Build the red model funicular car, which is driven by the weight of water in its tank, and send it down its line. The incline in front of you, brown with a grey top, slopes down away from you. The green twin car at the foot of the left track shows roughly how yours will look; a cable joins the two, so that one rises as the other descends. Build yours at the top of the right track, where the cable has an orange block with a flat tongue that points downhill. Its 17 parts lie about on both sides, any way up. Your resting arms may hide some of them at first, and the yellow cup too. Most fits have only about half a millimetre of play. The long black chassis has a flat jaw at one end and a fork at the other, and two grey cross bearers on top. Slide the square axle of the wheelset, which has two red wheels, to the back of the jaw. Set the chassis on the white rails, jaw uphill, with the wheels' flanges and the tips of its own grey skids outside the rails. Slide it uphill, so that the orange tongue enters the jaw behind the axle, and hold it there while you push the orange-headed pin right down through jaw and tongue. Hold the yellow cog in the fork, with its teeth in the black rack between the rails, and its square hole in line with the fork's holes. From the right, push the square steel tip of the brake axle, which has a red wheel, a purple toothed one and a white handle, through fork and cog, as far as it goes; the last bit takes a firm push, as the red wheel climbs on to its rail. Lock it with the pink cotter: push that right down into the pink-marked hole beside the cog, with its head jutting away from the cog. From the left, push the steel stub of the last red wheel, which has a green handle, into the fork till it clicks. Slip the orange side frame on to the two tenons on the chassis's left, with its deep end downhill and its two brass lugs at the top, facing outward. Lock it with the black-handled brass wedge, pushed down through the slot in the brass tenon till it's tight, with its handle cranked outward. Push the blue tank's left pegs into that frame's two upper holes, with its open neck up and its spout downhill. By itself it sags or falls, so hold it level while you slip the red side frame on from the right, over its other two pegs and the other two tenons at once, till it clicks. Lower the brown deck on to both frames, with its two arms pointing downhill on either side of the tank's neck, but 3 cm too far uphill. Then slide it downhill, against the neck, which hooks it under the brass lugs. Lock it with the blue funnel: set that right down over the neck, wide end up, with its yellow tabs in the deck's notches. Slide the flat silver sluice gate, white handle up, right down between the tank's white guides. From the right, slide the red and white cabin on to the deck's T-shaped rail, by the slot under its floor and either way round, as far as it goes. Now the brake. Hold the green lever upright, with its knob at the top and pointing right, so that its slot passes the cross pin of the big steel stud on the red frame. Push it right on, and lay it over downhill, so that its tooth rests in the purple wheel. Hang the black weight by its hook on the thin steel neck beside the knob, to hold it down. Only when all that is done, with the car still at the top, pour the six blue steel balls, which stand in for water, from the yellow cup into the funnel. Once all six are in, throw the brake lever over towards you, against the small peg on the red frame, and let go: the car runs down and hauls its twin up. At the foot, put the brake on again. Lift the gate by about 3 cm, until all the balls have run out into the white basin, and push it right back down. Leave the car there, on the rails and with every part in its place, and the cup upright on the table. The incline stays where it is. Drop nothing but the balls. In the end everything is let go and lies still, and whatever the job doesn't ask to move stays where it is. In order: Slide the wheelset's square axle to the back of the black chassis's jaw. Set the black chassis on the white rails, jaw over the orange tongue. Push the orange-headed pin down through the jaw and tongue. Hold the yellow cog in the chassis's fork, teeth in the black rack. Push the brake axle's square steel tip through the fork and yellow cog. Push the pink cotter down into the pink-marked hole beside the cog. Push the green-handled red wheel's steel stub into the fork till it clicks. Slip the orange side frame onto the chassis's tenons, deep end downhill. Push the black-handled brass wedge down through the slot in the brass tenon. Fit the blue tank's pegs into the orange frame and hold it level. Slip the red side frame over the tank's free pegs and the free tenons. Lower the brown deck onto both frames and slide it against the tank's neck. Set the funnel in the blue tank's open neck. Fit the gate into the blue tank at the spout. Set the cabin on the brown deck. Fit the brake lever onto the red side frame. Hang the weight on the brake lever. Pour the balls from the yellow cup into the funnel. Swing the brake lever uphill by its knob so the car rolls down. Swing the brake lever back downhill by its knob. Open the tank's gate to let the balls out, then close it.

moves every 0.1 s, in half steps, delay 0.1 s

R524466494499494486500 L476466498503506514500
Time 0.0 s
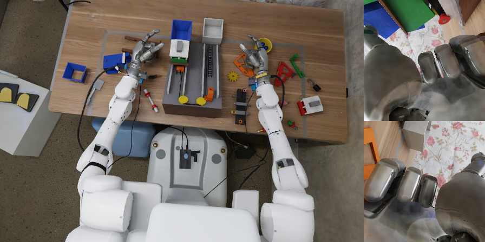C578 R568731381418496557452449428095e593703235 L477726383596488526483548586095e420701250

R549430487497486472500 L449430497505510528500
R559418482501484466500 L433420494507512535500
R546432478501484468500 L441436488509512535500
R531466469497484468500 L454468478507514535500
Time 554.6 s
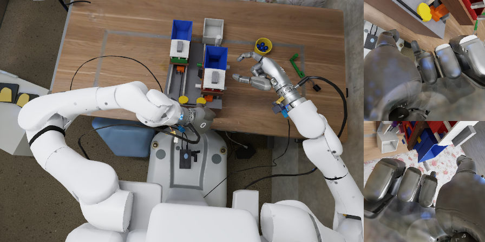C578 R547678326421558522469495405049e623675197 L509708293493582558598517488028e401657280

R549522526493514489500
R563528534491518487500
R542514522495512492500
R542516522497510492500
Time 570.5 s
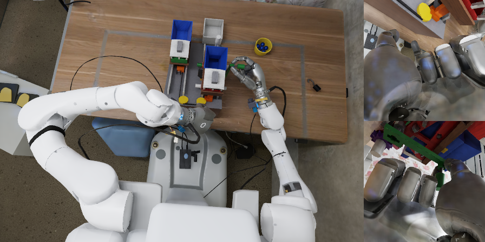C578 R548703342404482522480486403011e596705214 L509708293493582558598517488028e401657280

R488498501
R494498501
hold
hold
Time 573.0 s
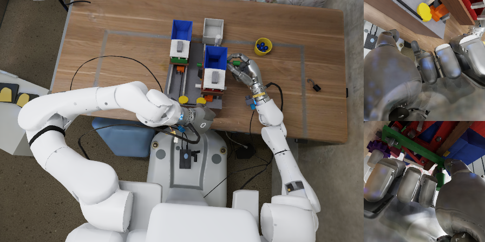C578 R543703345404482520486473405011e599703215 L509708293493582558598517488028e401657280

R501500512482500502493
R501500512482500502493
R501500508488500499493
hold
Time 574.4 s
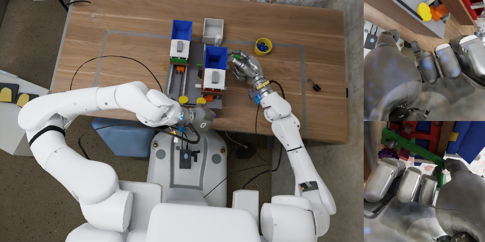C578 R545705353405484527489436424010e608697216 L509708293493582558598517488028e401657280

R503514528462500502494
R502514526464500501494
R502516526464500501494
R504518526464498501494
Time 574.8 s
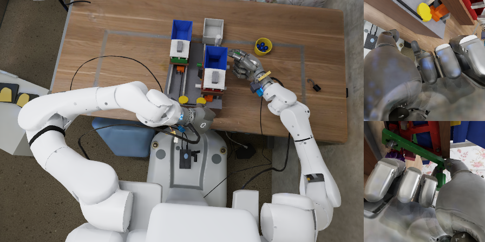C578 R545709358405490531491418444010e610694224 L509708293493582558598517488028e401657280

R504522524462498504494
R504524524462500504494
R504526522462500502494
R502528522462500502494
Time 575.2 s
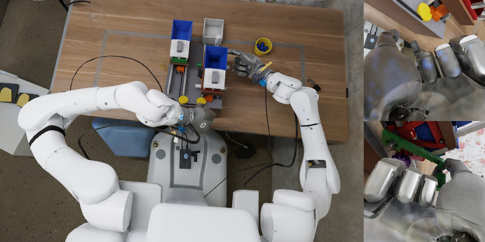C578 R546713362405495532494406468010e610691235 L509708293493582558598517488028e401657280

R502526518466500501494
R501522514470500503494
R503520512476500502494e504468546
R503512508486500499494e515470527
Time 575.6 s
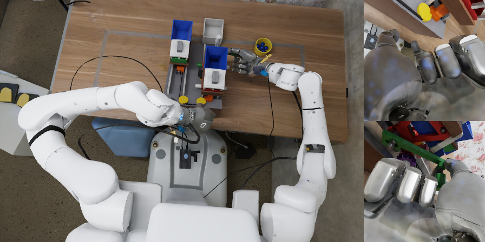C578 R546718365405501532496401490010e607688247 L509708293493582558598517488028e401657280

R503514506488500499494
R501516506484500500494
R503518506482500500494
R503518506482500502494e505468532
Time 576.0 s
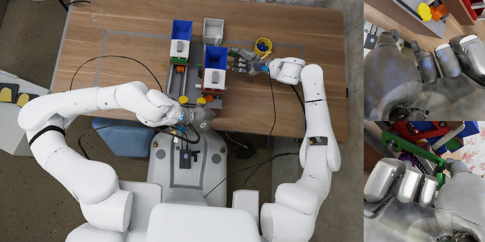C578 R546720366405504532496400501010e608683252 L509708293493582558598517488028e401657280

R503514506488502501494e510468523
R502510504494500499494
R500506502
R502504502
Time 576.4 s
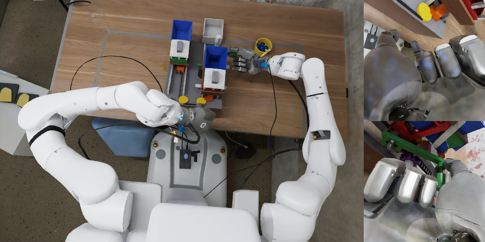C578 R546722366405505531497400507010e609679256 L509708293493582558598517488028e401657280

R502504502
R502504500
R502504500
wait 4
R502506500496500498494
R502510502492500499494
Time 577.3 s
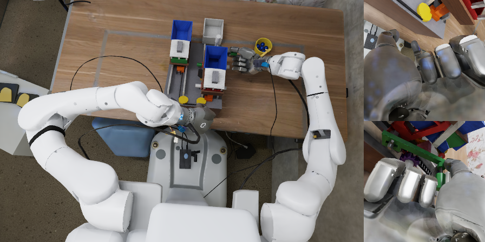C578 R546722366405505531497400508010e609679257 L509708293493582558598517488028e401657280

R500512502488500501494
R500512502488500501494
R500508500492500501494e507480511
Re510484503
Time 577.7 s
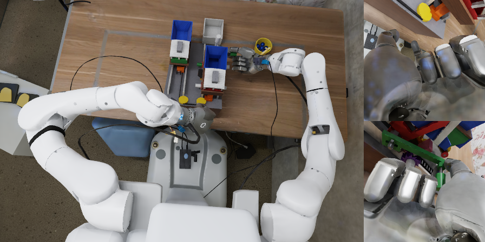C578 R546724367405506531498401515010e608677260 L509708293493582558598517488028e401657280

hold
hold
hold
hold
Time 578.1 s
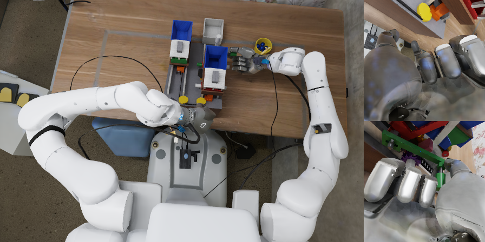C578 R546724367405507531498401516010e609675260 L509708293493582558598517488028e401657280

R500500498500500498526
R500500500500500498526
R500500500500500500518
hold
hold
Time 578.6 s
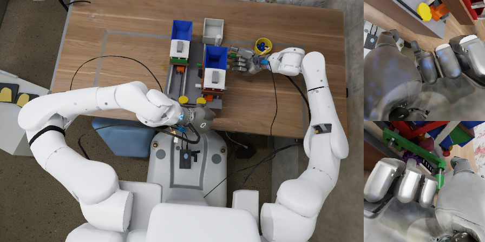C578 R546724366405508531497401516030e609675260 L509708293493582558598517488028e401657280

hold
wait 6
R514500483
R529500467
R547502467
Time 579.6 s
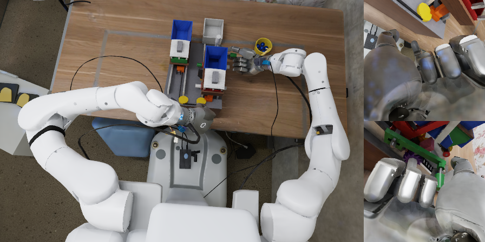C578 R548724365405507531498401516030e610675259 L509708293493582558598517488028e401657280

R550500473
R556500479e536468477
R556500481e536462479
R564508494499490486500
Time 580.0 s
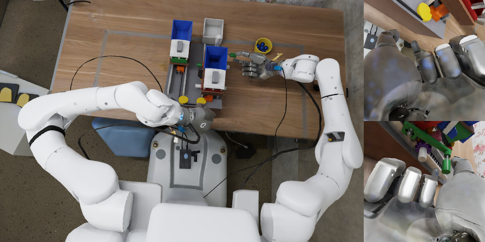C578 R559723360405506532498401515030e616672254 L509708293493582558598517488028e401657280

R567508508498480476500
R546494518499488484500
R540488514499488484500e498444540
R551506503496478476500e494432547
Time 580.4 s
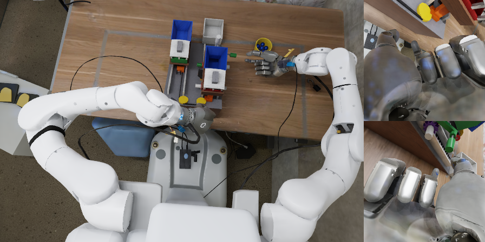C578 R570725360404518522485402516030e616664260 L509708293493582558598517488028e401657280

R570512501495476468500
R565506504495476470500
R558506501495474470500
R562510498497476468500
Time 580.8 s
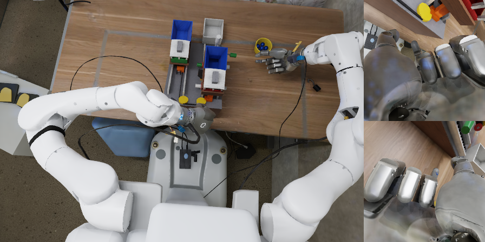C578 R583728360407537506464408515030e614652268 L509708293493582558598517488028e401657280

R564512498497476468505
R562514494495476470505e479456530
R562514494495476470500e479460528
R572514493495476466500
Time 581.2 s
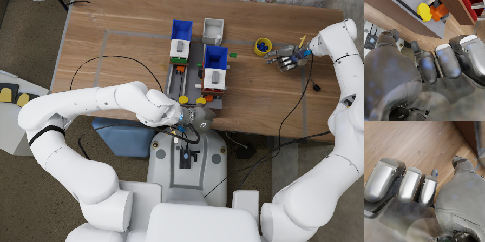C578 R596731359419557487442419507034e610644275 L509708293493582558598517488028e401657280

R570516491495476468500
R563516490495474470500
R563518488495476468500
R561518488495476468500
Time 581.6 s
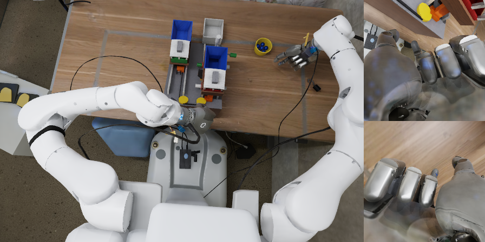C578 R608734358434571474427432499034e607641277 L509708293493582558598517488028e401657280

R557518489495474470505
R557518487495474470505
R557518485495476470500
R557518487495474470500
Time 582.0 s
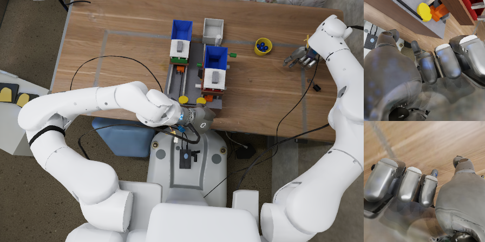C578 R620737356456582463415449488037e606640278 L509708293493582558598517488028e401657280

R559520484495474470500
R559522482495476470500
R558522480495476470500
R556522481495474470500
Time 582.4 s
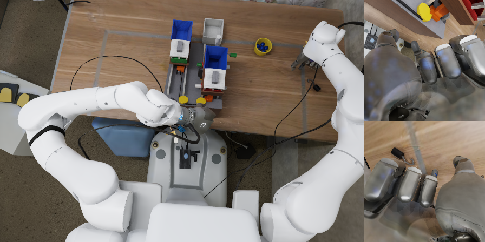C578 R632741353481587455409467473037e608640277 L509708293493582558598517488028e401657280

R554522479495474470505
R554522477493476472505
R554524475493476472500
R556524477495476470500
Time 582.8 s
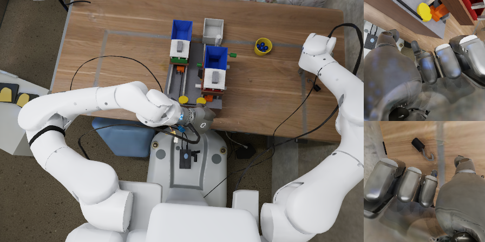C578 R643745350508587452410485458041e610641275 L509708293493582558598517488028e401657280

R550526473495476472500
R542524474494480476500
R532522475494484480500
R524516480497488484500
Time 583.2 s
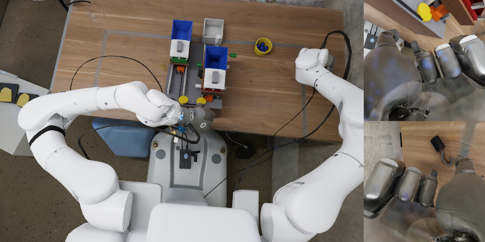C578 R653748346531582452416499445041e612643272 L509708293493582558598517488028e401657280

R516516478497490488500
R514514481497492492500
R512512483497494494500
R513508487499494492500
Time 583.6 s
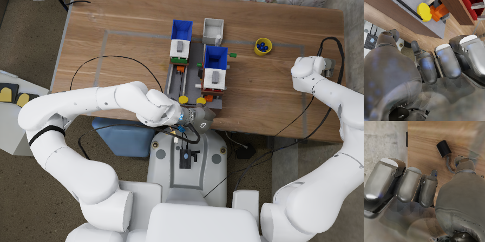C578 R656751343540579453420505440041e613644271 L509708293493582558598517488028e401657280

R511508487499494492500
R509510485497494494500
R509510487497496494500
R505506493
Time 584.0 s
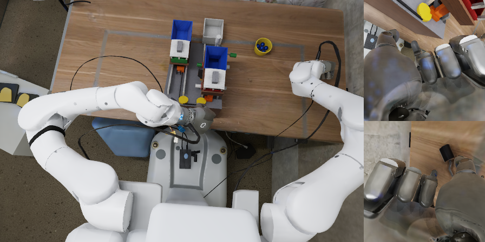C578 R658752342545577455423508437041e614645270 L509708293493582558598517488028e401657280

R502504496
hold
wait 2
R505510493
R511520489
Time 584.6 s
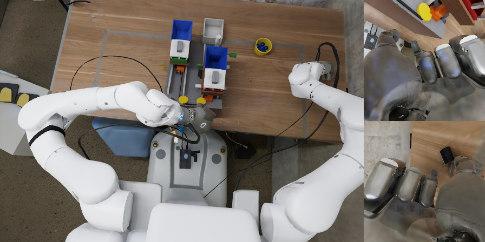C578 R659752341546576455423509437041e614646270 L509708293493582558598517488028e401657280

R511518489
R511516489500498502496
R509514493
R507516489
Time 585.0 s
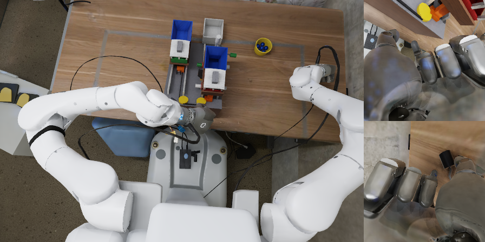C578 R661756339547576455424509436041e615647269 L509708293493582558598517488028e401657280

R503512494
R506510495
R507510493
R506508495
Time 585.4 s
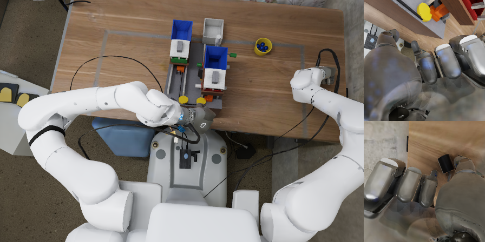C578 R662758338547576456424509435041e615649268 L509708293493582558598517488028e401657280

R506508495
R504508496
R502506496
R502504498
